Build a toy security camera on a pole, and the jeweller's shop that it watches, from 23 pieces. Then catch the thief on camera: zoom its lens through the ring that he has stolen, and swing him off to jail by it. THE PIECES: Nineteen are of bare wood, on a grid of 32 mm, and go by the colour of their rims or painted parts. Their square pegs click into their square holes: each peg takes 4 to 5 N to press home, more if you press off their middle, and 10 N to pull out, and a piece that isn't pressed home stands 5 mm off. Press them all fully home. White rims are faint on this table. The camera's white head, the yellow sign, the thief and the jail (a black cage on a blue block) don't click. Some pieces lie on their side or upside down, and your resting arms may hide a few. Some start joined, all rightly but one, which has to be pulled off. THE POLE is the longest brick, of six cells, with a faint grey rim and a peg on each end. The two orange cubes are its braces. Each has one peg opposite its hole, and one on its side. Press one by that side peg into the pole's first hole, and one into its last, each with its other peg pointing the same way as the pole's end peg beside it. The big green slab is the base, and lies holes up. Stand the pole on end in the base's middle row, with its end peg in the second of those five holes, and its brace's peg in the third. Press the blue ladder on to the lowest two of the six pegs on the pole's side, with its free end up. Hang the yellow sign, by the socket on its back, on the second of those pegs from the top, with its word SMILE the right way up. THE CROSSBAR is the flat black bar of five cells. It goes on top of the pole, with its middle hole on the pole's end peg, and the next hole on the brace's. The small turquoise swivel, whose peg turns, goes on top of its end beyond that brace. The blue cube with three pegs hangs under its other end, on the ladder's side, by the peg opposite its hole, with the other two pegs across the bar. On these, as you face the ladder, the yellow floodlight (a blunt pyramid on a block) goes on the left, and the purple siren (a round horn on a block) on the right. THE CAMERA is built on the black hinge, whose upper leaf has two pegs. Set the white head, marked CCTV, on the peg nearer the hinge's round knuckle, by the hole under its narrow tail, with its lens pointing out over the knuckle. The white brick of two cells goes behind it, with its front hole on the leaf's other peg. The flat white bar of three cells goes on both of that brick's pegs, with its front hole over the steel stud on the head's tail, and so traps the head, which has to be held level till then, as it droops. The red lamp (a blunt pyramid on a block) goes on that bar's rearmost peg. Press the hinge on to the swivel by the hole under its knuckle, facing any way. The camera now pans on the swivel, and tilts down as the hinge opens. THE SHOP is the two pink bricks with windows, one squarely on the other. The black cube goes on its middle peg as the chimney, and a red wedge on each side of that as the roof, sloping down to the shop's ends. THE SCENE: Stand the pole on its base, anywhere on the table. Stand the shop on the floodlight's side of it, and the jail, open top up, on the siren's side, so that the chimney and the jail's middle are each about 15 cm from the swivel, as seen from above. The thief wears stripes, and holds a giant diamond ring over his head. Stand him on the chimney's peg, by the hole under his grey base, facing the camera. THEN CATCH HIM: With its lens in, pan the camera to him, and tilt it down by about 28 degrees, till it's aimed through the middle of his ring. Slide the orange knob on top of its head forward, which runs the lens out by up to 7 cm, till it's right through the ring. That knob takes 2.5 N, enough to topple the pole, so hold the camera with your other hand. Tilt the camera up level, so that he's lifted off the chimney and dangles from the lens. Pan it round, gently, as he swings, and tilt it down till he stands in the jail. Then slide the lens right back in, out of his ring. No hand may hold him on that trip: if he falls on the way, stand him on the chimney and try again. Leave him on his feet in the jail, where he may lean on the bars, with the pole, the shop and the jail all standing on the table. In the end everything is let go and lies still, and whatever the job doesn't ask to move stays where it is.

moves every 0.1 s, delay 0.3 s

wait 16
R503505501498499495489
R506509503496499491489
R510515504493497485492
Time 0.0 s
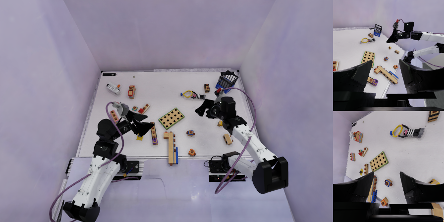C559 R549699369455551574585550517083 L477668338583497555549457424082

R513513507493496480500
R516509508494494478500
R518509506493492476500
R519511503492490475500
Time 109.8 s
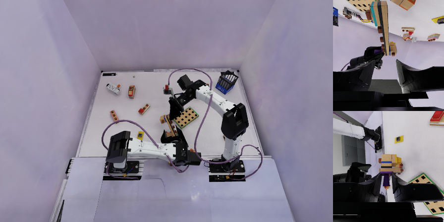C559 R500692352422551465507563577031 L503691333493555583407528474063

R491480490500496509490 L489490504505501505500
R491480490500496509490 L489491504505501505500
R491480491500496509490 L489491503505501505500
R491480491500496509490 L489491504505501505500
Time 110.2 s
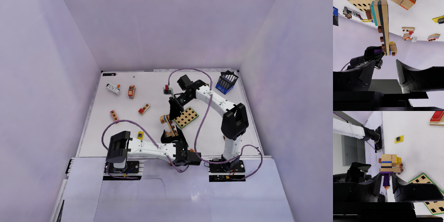C559 R500692352422551465507563577031 L503690333493554584407528474063

R491481492501497509490 L488490504505501505500
R492482493501497508490 L488491504505501505500
R493483494501497508490 L488491504505501506500
R493484493500497507490 L488491504505501506500
R493486493500498506490 L488490504505501506500
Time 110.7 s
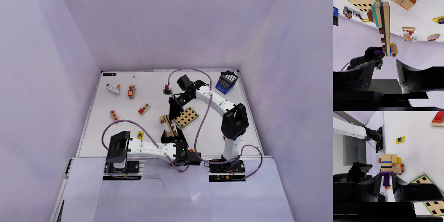C559 R499691351421550464505564577031 L503690333493554584408528474063

R494486494500498506490 L488490504505501506500
R494486494500498506490 L488490504505501506500
R494486494500497506490 L488490504505501506500
R494487494500497506490 L488491504505501506500
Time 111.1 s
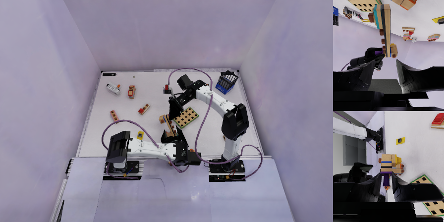C559 R499690351421549464504563577031 L503690333493554584408528474063

R494487494500497506490 L489491503504501505500
R494486494500498506490 L491493502503501505500
R494486494500498506490 L494495501502501504500
R494487494500498506490 L494497501502500504500
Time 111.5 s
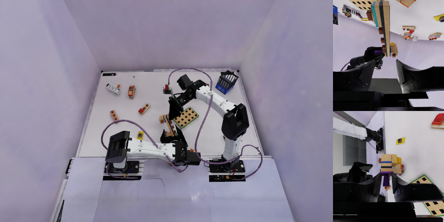C559 R499690351421549464504563577031 L502689334493553585407528475063

R494487494500497506490 L494497501502500504500
R494486494500497506490 L494498501502500503500
R494486494500497506490 L495498501502500503500
R494487494500498506490 L495498501502500503500
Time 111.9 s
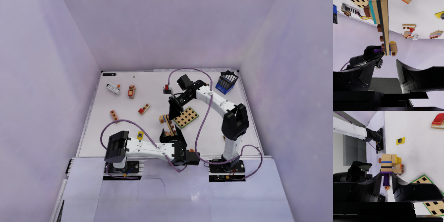C559 R499690351421549464505564577031 L501689334493552585407527476063

R494486494500498506490 L497504508502501500500
R494487494500497506490 L499511516502502498500
R494487494500497506490 L500516522502502496500
R494487494500497506490 L504514524502502495500
R494487494500497506490 L508509517502503495500
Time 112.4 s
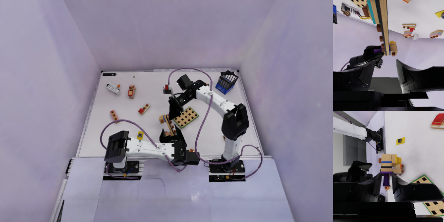C559 R499690351421549464505564577031 L501689335493552585407526476063

R494486494500497506490 L509507514503503496500
R494487494500497506490 L507507511502503497500
R494487494500497506490 L505506511502502497500
R494487494500497506490 L503503509502501498500
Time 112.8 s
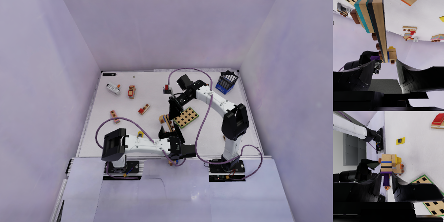C559 R499690351421549464505564577031 L500694342494552585407529476063

R494487494500497506490 L503502507
R494487494500497506490 L502502507
R495487495501498506490 L500504507
R496489497501498505490 L500503507
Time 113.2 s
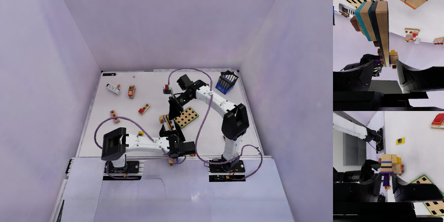C559 R499690351420549464504564577031 L501696345496551586407530477063

R497491499502499504490 L500503506
R498495500 L500503506
R498497501 L500503504
R499497501 L499501503
